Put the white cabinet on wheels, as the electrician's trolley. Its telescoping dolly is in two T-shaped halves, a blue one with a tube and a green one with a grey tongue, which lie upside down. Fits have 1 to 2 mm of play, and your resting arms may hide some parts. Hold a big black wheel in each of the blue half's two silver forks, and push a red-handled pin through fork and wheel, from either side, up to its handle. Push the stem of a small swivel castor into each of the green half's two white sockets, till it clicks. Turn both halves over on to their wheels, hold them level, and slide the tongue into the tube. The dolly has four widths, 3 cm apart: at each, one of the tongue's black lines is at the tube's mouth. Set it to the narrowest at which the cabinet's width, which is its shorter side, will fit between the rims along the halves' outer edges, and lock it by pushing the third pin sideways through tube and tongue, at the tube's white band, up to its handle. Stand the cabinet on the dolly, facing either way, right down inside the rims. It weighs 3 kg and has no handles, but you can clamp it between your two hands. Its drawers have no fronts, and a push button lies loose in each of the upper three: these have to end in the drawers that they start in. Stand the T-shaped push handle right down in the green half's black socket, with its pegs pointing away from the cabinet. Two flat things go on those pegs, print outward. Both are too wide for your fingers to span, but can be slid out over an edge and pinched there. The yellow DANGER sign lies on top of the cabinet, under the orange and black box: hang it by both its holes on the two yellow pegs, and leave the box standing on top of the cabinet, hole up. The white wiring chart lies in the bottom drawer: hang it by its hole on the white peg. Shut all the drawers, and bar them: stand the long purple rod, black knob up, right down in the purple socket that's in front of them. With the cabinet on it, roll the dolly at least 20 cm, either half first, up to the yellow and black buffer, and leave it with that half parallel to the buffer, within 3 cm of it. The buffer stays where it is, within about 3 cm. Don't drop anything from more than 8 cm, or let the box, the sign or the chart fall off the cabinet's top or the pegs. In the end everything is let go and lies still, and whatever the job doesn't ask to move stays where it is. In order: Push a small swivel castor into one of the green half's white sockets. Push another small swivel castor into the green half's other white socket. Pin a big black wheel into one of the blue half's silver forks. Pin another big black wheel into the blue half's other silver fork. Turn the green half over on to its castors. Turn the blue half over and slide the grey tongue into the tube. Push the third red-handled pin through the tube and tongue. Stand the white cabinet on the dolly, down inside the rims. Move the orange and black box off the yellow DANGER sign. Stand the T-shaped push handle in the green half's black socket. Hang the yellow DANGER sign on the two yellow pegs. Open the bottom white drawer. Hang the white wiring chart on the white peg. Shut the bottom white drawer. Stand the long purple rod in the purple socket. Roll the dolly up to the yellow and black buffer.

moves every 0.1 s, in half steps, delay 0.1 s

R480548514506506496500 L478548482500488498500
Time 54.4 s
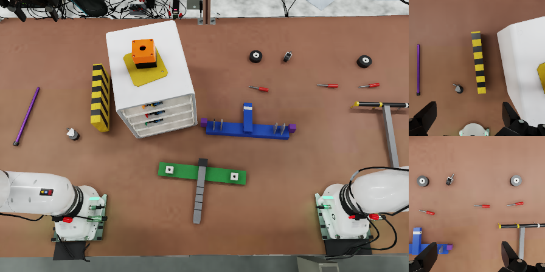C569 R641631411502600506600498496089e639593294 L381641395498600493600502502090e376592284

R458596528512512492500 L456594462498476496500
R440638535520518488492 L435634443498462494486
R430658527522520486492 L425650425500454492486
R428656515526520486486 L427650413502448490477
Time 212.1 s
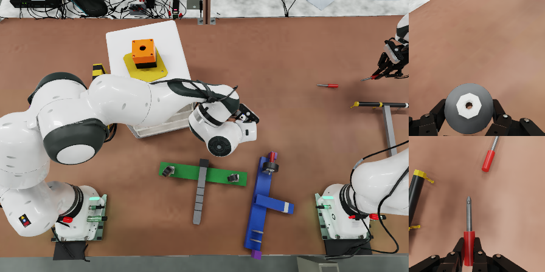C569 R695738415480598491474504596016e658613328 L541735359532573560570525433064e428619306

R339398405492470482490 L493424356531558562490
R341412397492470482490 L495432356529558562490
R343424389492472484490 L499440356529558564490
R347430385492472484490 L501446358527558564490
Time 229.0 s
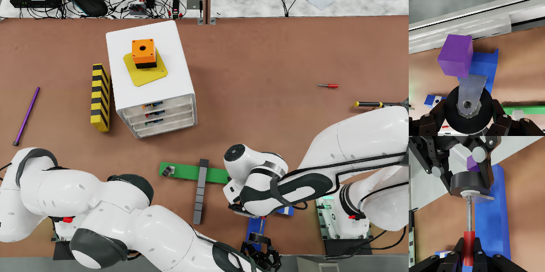C569 R558744264537581455416550521016e610598288 L552746244518567572403499526064e451648257

L500500514
L500500512
L500500510
R500500494 L500498508
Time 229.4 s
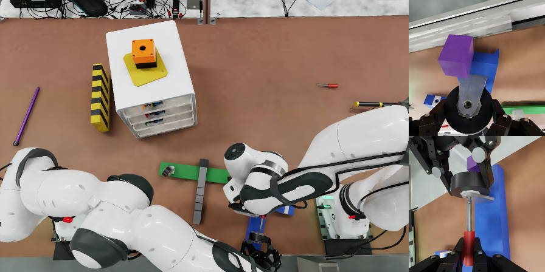C569 R558744264537581455416550521016e610598288 L552746244518567572403499525064e451648257

R500500494 L500498508
R500500494 L500498508
R502502500 L500498508
R504504506 L500500508
R506504510500502500490 L500498508
R506504510 L500498506
R506504508 L500498506
R504504506
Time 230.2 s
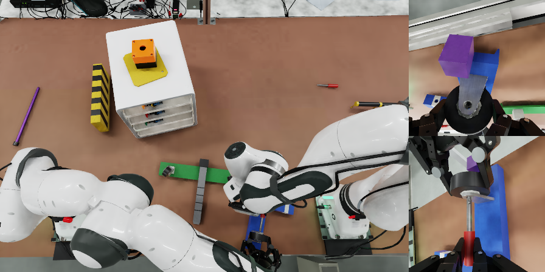C569 R558744265537581455416550521016e610598288 L552746245518567572403499525064e451648257

R504504504
R504504502
R504502502
hold
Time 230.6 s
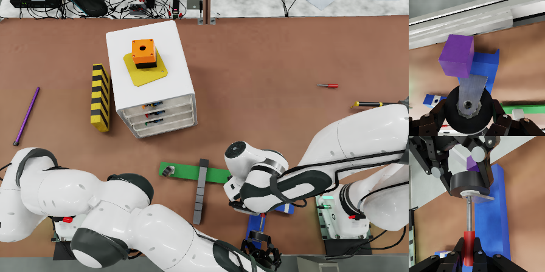C569 R558744266537581455416550522016e610598288 L552746246518566573403499525064e451648257

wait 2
L500500496
L500500494
L500500494
L500500494
L500500494
L500500494
L500500494
L500500494
L500500494
L500500494
L500500494
L500502494
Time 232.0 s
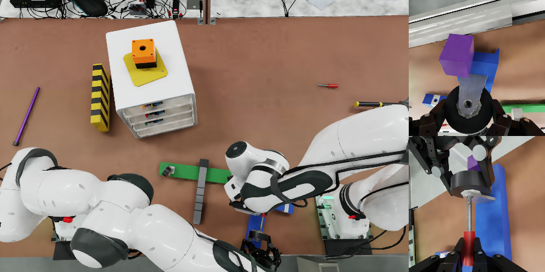C569 R559745266537581455416550522016e611598288 L552746246518566573403499524064e451648257

L500502496
L500502496
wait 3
R498500494
R496500488
R496500486
R494500480
R492500476
R492500474
R492500470
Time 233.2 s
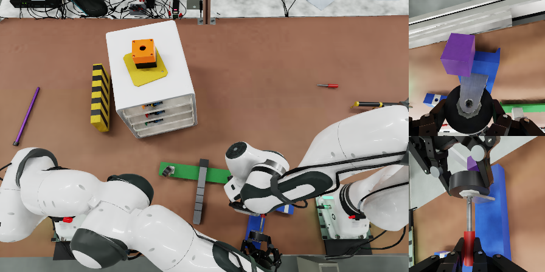C569 R558745265536581455416549522016e611598288 L552746245518566573403499525064e451648257

R492500468
R492500468 L500504504
R492500464 L500504506
R490500460 L502504508
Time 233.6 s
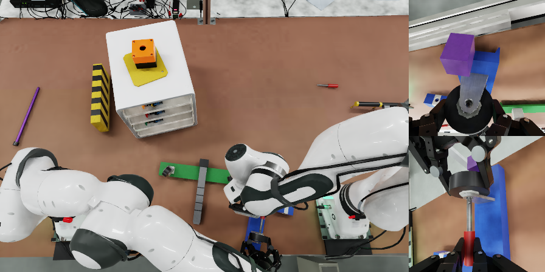C569 R558745264536582455415549521016e611598287 L552746245518566573403499525064e451648257

R490500462 L502504508
R490500464 L500504508
R490500466 L500504506
R490500468 L500504502
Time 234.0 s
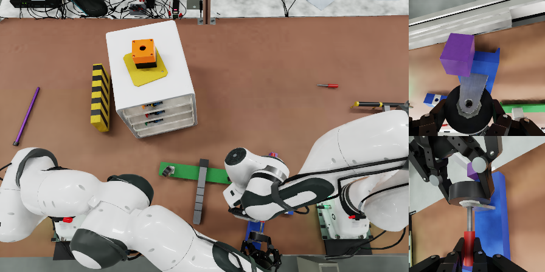C569 R557745261536582455415548521016e610598287 L552746245518566573403499525064e451648257

R490500468
R490500466 L498504498
R490500468 L498504498
R490500466 L498504498
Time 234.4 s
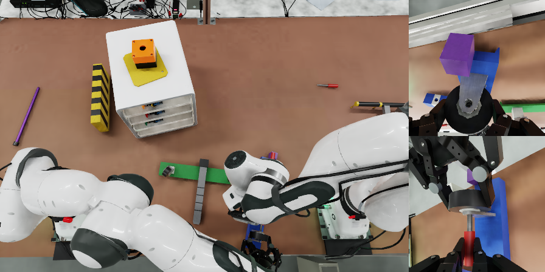C569 R557745258536582456415548521016e610598286 L552746246518566573403499525064e451648257

R490500464498504496490 L498504498
R490500466498504496490 L498504498
R490500466498504496490 L498504498
R488500464498502494490 L498504498
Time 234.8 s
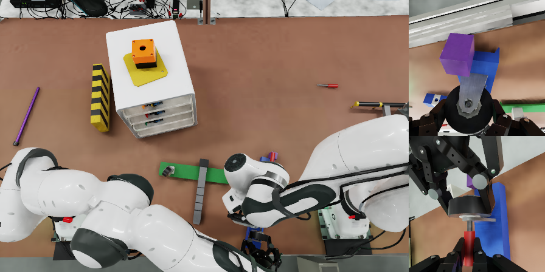C569 R556745256535582456415548521016e610598285 L552746246518566573403499524064e451648257

R488500464498502494490 L500504498
R490500468498502494490
R490500470496502494490
R490500474496502494490
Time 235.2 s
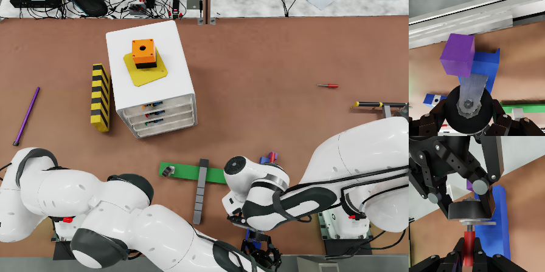C569 R556745255535583456415548522016e610598285 L552746246518566573403499525064e451648257

R490500474496502494490
R490500474496502494490
R490500474496502494490
R492500476496502496490
R492500480494502496490
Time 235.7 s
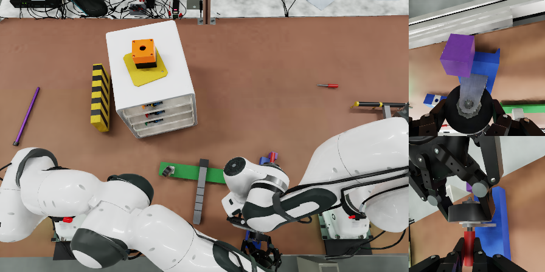C569 R555744254535583456415548523016e610598285 L552746246518566573403499525064e451648257

R494502488
R496500492
R500500500500500500490
hold
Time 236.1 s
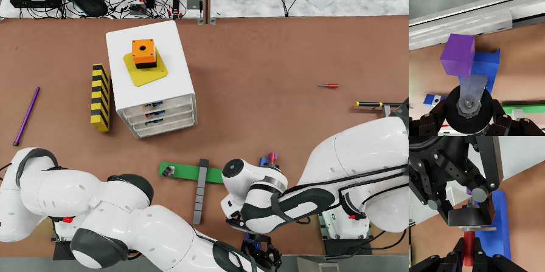C569 R555745252536582455416549522016e609598286 L552746245518567572403499525064e451648257

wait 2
R500500500500500500524 L500500502500500500525
R500500500500500500524 L500500502500500500525
R500500500500500500524 L500500502500500500525
R500500502500500500514 L500500502500500500520
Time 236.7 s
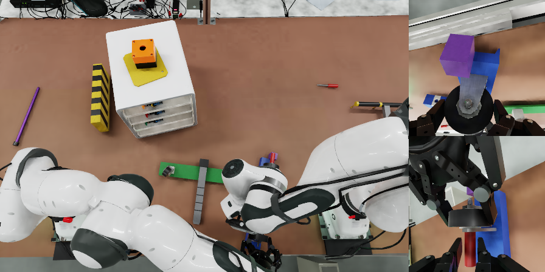C569 R555744252536582455416549522032e609598286 L552747245518567573403499525076e451648257

R502502506 L502494498500500500507
R502502508 L504488496
R502502508 L504486494
R502502508 L502488494
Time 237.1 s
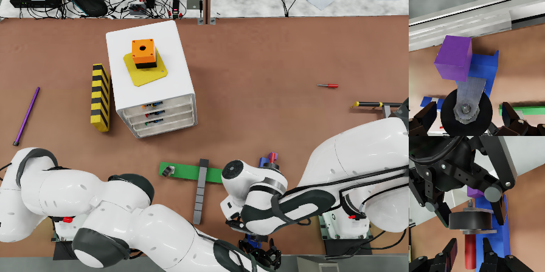C569 R555744251536582456415549522040e609598286 L552748246517567573403498524089e452649257

R502502508 L502488494
R502502506 L500490496
R504502504 L498492498
R504502502 L498494500
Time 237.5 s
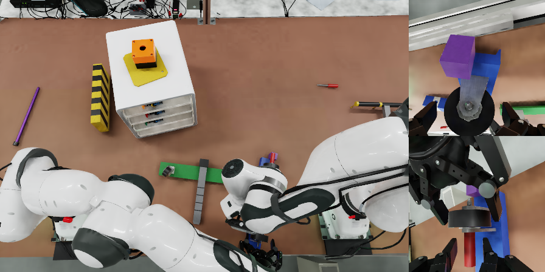C569 R555744252536582455416549522040e609598286 L553747245517567572403499525089e452649257

R494478514 L492476480
R482456526 L486458460
R469414556504500504500 L473430440498498500500
R459378584510498510500 L459408430492498502500
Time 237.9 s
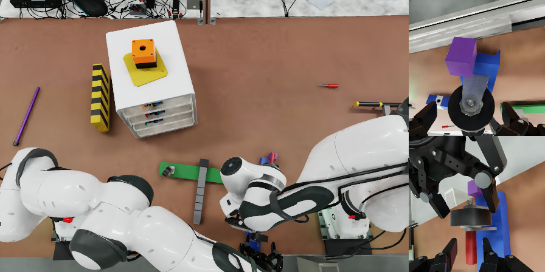C569 R554742253537581454417551522040e610598285 L552744242518568572403499525089e451647256

R471354612518496514500 L428404485480496504494
R489344628526494518500 L402406545468494506494
R509346634530494520506 L379426617464492506490
R523352638532494522506 L369446661460492506500
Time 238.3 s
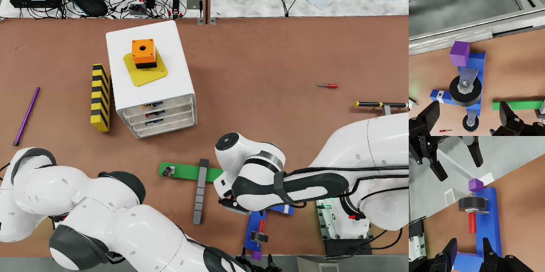C569 R548724267533583455415547525040e619595279 L544731235515576563403499523083e445635260

R531358640532492520508 L356464683462492504493
R533362640532494520500 L348478683466494506500
R533364640530494518500 L346484673468494506493
R531364638528494518500 L351486663470494504500
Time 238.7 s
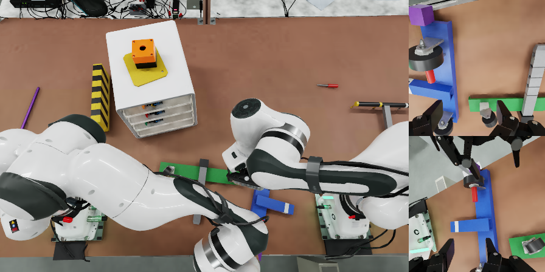C569 R550703287525591466411535530048e633593266 L529725259509589544402501519076e429612281

R531366634526494516500 L357490659470494504494
R529368630526494516500 L363494659470494504500
R525386610522494512500 L377514651474494504500
R521404588518494508500 L393534641476494502500
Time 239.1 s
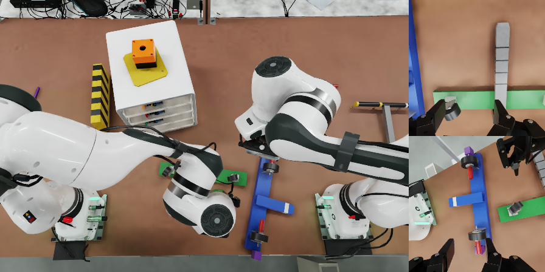C569 R553685307517595475409525533048e640593261 L511724282503597524401500515070e408599285

R517428564516494506500 L423552595482494502500
R514444546512494504500 L451564556486496502500
R512458534512494502500 L478558520492498500500
R514464528510494500500 L494552500
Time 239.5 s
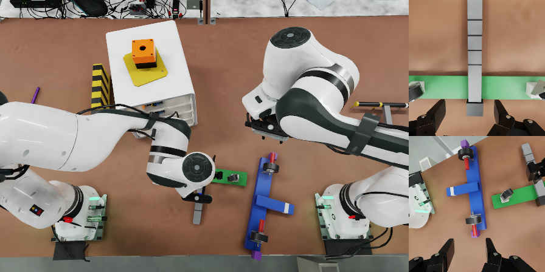C569 R554676316513597479408520534048e641593260 L499731299501599515401499512070e401596285

R514466526510496500500 L502544496
R514466526510496500500 L506540498
R512472522508494500500 L506530498
R512476516508494500500 L506522498
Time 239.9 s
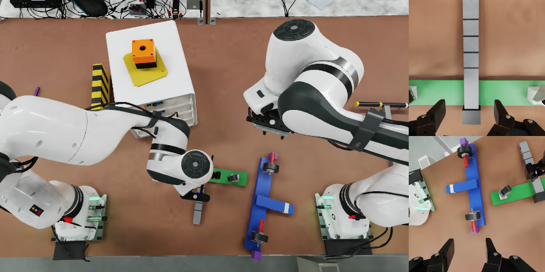C569 R554673318513597480408519534048e641593260 L498736299501599512401499513070e403597289

R510482512508494500500 L508514498
R510484512508494500500 L508510498
R510484512508494500500 L508510500
R510484512508494500500 L506510498
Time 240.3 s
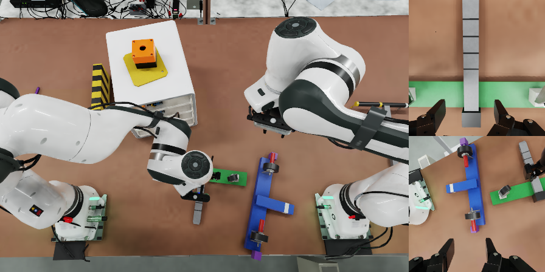C569 R554672319513597480408519534048e641593260 L498737299501599513401500513070e404598290

R510486508506496500500 L504508498
R508488502 L504506500
R508492500
R506496498 L504498502
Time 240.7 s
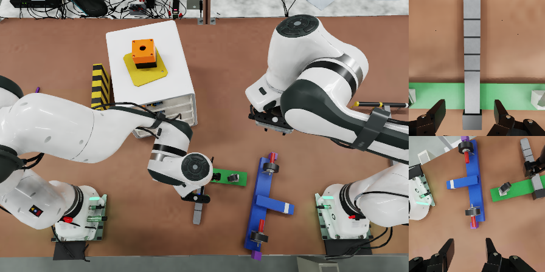C569 R555671320513598483407518532048e641593260 L499738298502599513401500513070e405598291

L504496502
R502504500 L502496500
R500506500
R500506500
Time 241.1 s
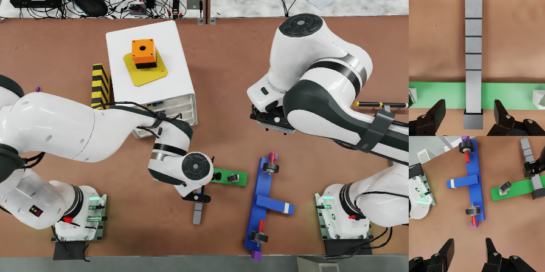C569 R556670320513598484407518532048e642594259 L499738299502599513401500512070e405599291

R500506500
R500506500
R500504500
hold
hold
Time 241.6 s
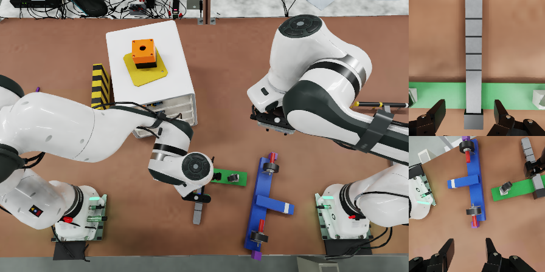C569 R556670320513598484407518532048e642594259 L499738299502599513401500513070e405599291

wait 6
L496524504
L496544506
L496560506
L498566502498498502500
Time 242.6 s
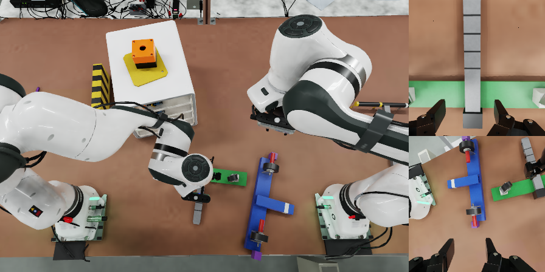C569 R556670320513598484407518532048e642594259 L499740300502599515401500513070e406599292

L504564500
L510554498
L514542500
L514532500
